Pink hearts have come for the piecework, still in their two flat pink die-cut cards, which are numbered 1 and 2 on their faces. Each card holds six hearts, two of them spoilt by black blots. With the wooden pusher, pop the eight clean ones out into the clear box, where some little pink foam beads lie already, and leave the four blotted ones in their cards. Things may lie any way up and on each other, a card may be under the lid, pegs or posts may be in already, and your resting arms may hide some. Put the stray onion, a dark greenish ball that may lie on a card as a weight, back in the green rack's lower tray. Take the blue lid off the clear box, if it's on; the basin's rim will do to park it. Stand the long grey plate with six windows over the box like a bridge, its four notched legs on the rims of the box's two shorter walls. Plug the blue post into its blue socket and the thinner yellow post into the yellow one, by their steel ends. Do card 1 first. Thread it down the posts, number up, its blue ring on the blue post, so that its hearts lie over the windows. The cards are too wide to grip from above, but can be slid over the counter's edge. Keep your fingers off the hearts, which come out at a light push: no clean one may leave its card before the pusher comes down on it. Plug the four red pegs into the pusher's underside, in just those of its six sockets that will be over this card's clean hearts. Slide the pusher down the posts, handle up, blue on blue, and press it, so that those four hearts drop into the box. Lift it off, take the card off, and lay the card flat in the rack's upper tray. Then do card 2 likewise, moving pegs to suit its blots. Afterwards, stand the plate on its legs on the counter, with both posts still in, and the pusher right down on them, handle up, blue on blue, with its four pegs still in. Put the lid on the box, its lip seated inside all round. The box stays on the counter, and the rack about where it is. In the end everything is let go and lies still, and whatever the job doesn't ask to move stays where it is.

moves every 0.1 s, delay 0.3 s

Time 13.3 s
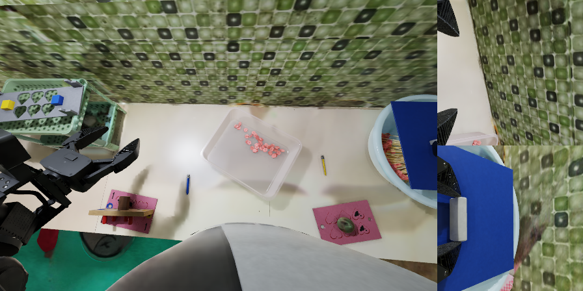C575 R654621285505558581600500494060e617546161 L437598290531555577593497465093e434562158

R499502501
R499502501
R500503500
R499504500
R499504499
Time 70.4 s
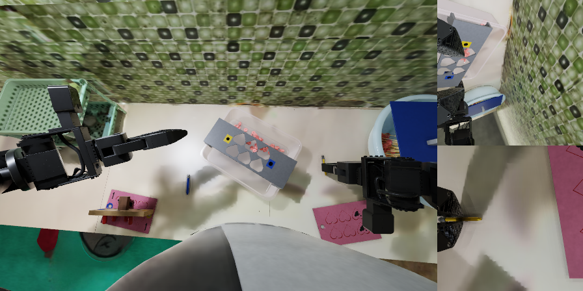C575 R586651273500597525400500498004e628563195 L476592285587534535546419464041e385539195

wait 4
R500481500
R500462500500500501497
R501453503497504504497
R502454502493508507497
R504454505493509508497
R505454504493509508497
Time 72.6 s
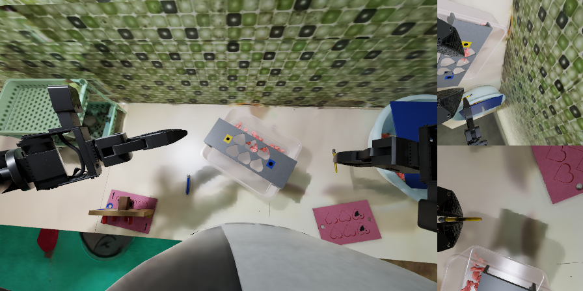C575 R571622272468594508409467525004e635553202 L476592285587534535546419464041e385539195

R427475518480520535497e487523515
R433475522476520533497e486523519
R439478525474519530497e486522522
R446485525473517526497e485520523
R452493523472515521497e485518524
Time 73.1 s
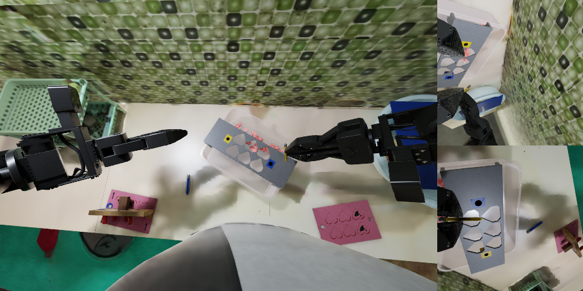C575 R534610279420560501457441569004e630563208 L476592285587534535546419464041e385539195

R457502520472513516497e486515524
R462508514474511512497e487512522
R468513508476508508497e488509520
R474515503480505505497e490507518
R480513502486503503497e492505514
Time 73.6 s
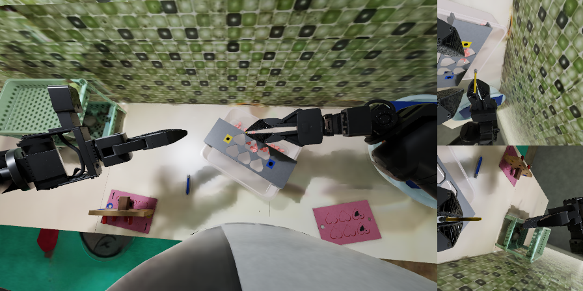C575 R510607290404529505499478597004e623571219 L476592285587534535546419464041e385539195

R488508500492502501497e495503509
R495503500e498501504
R498500500
R499499501
R499499501
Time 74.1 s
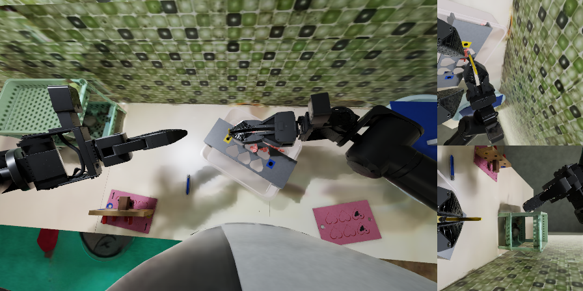C575 R502613291403526505505500600004e619574224 L476592285587534535546419464041e385539195

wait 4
R499500500
R499502500
R500503500
R500504500
R500504499
R499504499
R500504499
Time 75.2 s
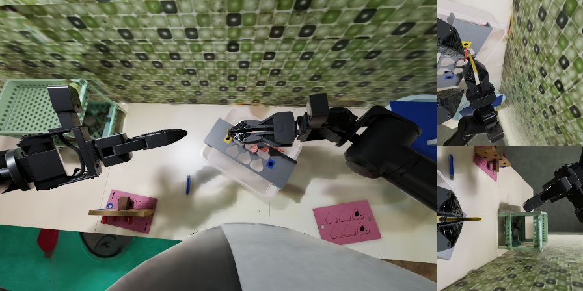C575 R502613291403525505505500600004e619574225 L476592285587534535546419464041e385539195

R500504499
R500504499
R500504498
R500504498
R500504498
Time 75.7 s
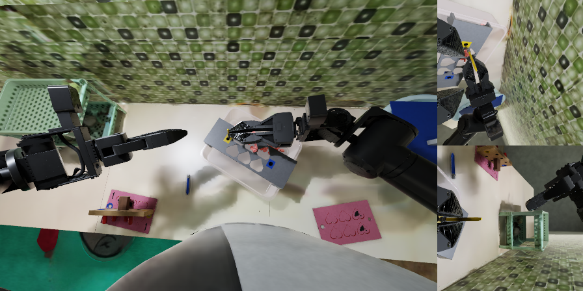C575 R501614291403525505505500600004e619574225 L476592285587534535546419464041e385539195

R500504498
R500504498
R499505498
R499504499
R500503499
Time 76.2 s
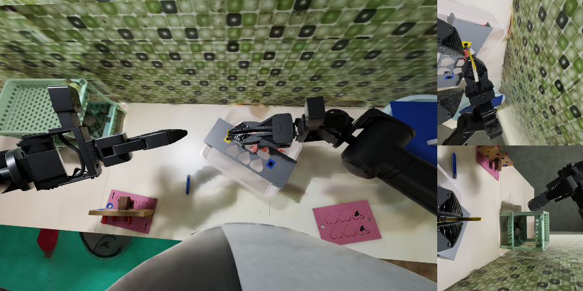C575 R501616291403525505505500600004e618575225 L476592285587534535546419464041e385539195

R501503499
R500504499
R500505498
R500504498
R500505498
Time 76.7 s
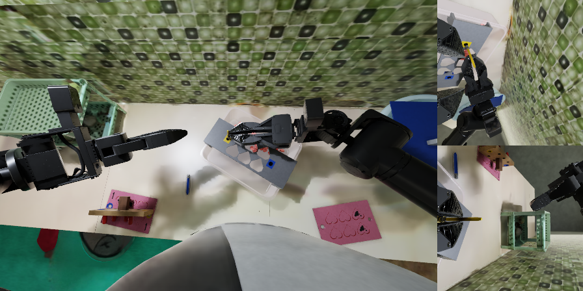C575 R501617291403525505505500600004e617575225 L476592285587534535546419464041e385539195

R500506498
R501506498
R501505499
R500505499
R500505498
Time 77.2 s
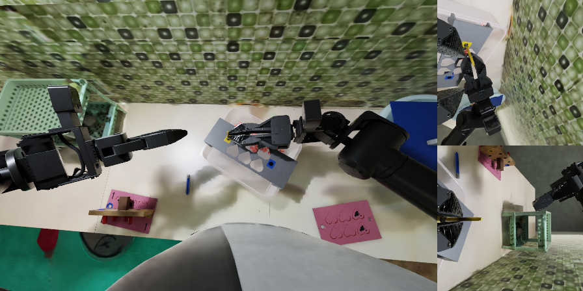C575 R501618291403525505505500600004e617576225 L476592285587534535546419464041e385539195

R500505498
R500506498
R501507498
R501507498
R501507498
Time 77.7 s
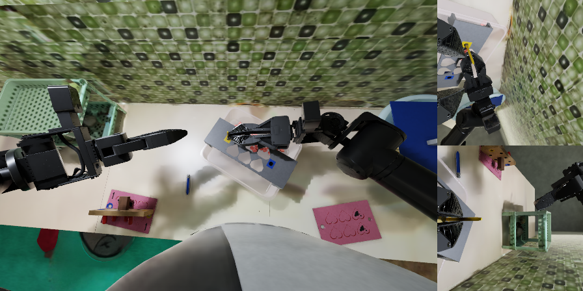C575 R501619291403525505505500600004e616576225 L476592285587534535546419464041e385539195

R501505498
R501503498
R501503498
R501503498
R501503498
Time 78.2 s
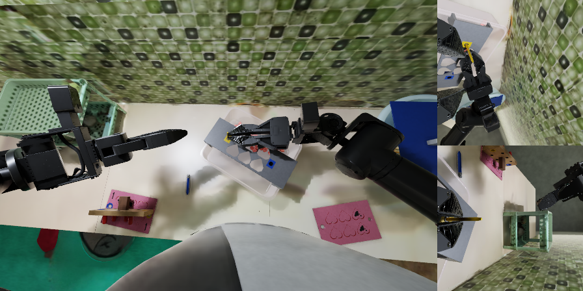C575 R501620291403525505505500600004e616577225 L476592285587534535546419464041e385539195

R501503498
R501503499
R500501500
R500500500
R500500500500500500520
R500500500500500500520
R500500501500500500516
R500498501501500501506
R500497501
R499497501
R499497502
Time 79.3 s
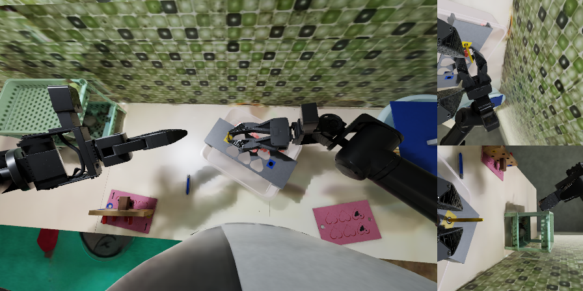C575 R501621291403525505505500600022e616577224 L476592285587534535546419464041e385539195

R499497502
R499485502
R499472502
R499463504
R499463504
R499475503
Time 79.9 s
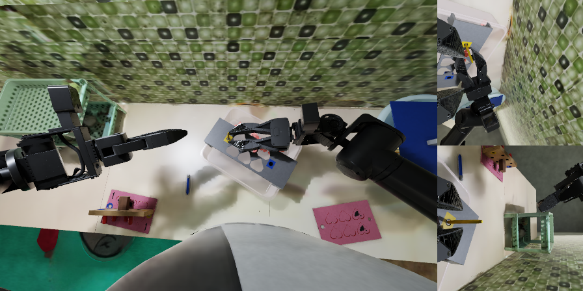C575 R501617290403525504505501600022e617576224 L476592285587534535546419464041e385539195

R499488503
R500496502
R500496502
R499496502
R499495502
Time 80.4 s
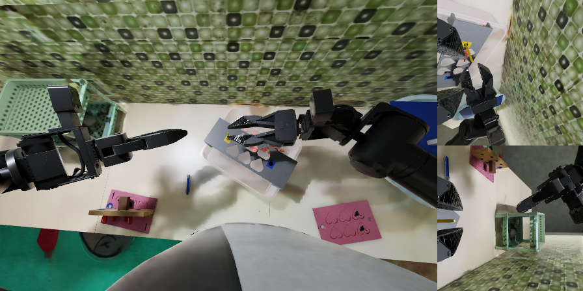C575 R501609291403525505505500600022e620573225 L476592285587534535546419464041e385538195

R499495502
R499496502
R499496502
R499496502
R499496502
R499496502
R499496502
R499496502
R500497502
R500498501
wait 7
L497512492498498508500
L494525483496497515500
L495528478496497517500
L495528479496497518500
L496527478496497518495
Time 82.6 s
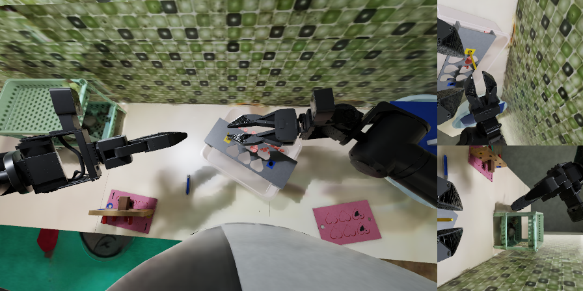C575 R501608291403525505505500600022e620573225 L475598282582545536556423468041e385538192

L496527478496497517495
L496528478495497517493
L497528478495497517500
L498528477495498516495
L498528476495498516500
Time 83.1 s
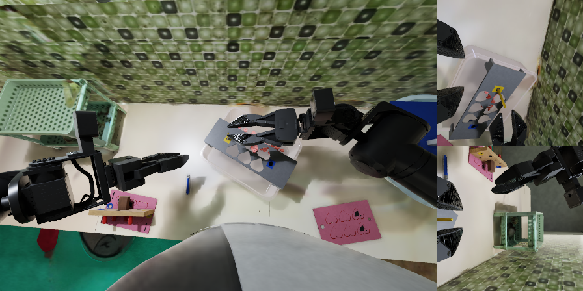C575 R501608291403525505505500600022e620573225 L470614273559572537581445479037e386536189

L498528476495498517500
L500528476495498516500
L501526476495498515495
L501522479495499512495
L501518483496499509500
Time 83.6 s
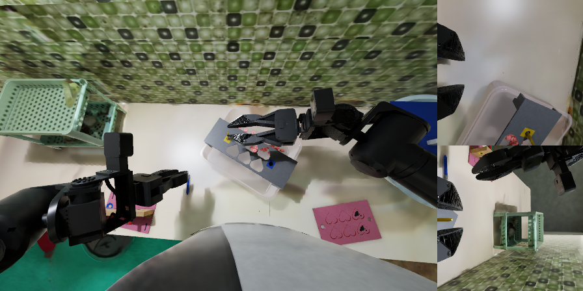C575 R501608291403524505505500600022e620573225 L466629263529590533596473488032e384538196

L500511491498499506500e506519499
L501509493499500504500
L499509495499499505500
L499510494498499505500
L501507495499499504500
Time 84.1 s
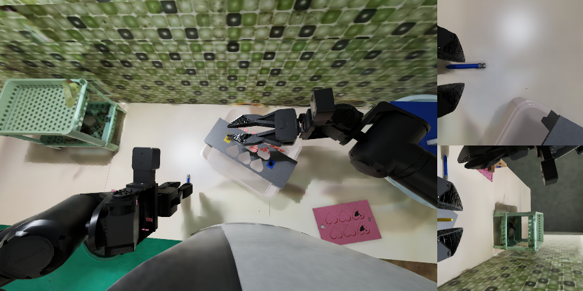C575 R501608291403524505505500600022e620573225 L466637256513595529599489491028e385547204

L500506496499499504500
L500505496
L500505498499499502500
L499505497499499503500
L500505497500500503500
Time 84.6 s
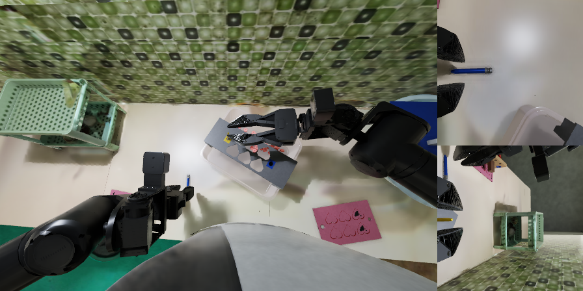C575 R501608291403524505505500600022e620573225 L465640253506596527600496493028e389555201

L499504498
L500502498
hold
hold
hold
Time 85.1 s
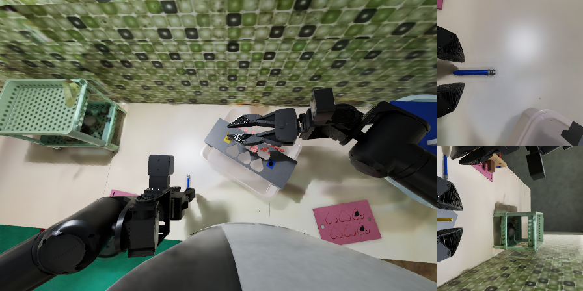C575 R501608291403524505505500600022e620573225 L465642252502596527600500494028e391558200

hold
L500502501
L500504502499499500500
L500505503
L500505503
L500505503500499500500
L500505503
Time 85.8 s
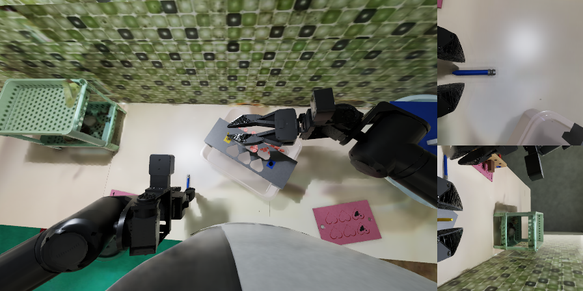C575 R501608291403524505505500600022e620573225 L465643253501597526600500495028e392559200

L500505503
L500505503
L500505503500499500500
L500505503
L501505503
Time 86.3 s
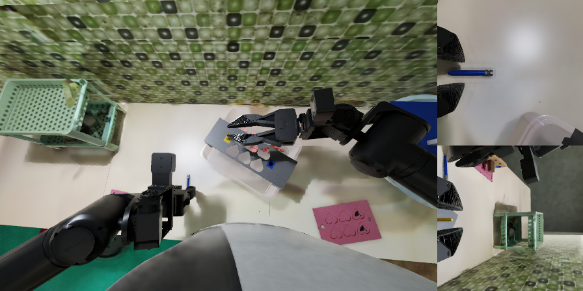C575 R501608291403524505505500600022e620573225 L465646254501597526600500496028e393560200

L500504504
L500504504500499500500
L500505503
L501505502
L500505503501499500500
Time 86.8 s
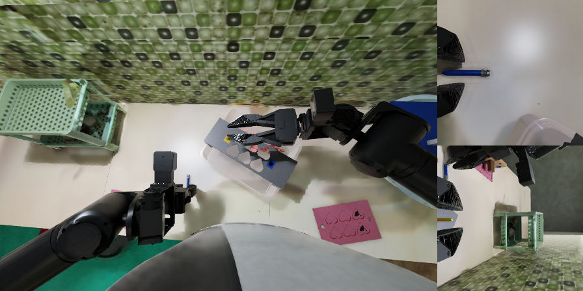C575 R501608291403524505505500600022e620573225 L465648255501597526600500497028e394562200

L500504503
L500503500
L500503500
L500503500
L500503501
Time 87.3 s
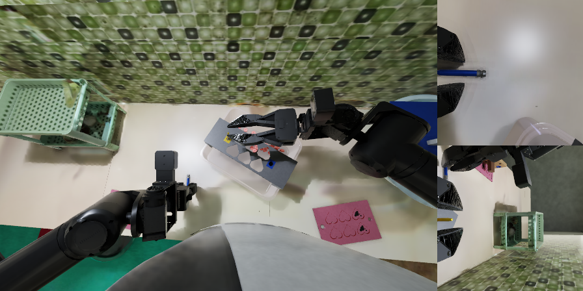C575 R501608291403524505505500600022e620573225 L465650256500596526600500498028e395563199

L500502501
L500502501
L501502500
L500503501
L500500500
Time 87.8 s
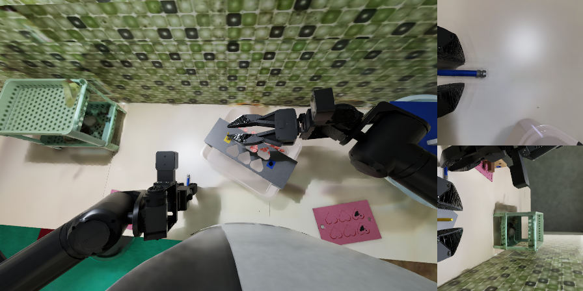C575 R501608291403524505505500600022e620573225 L465652256500597526600500498028e396564199

L500500500
L500499500
hold
hold
L499498500
L499498500500500500473
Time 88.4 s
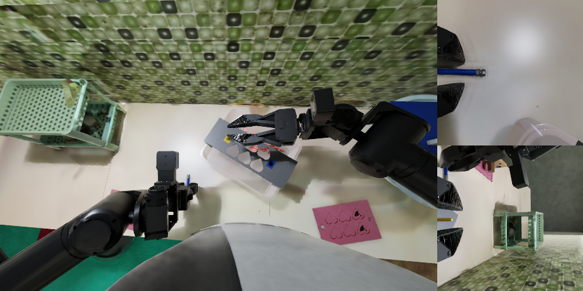C575 R501608291403524505505500600022e620573225 L465652256500596526600500498028e396564199

L499499501500500500473
L500500501500500500482
L499500501500500500492
L499500501500500500492
L499500501500500500492
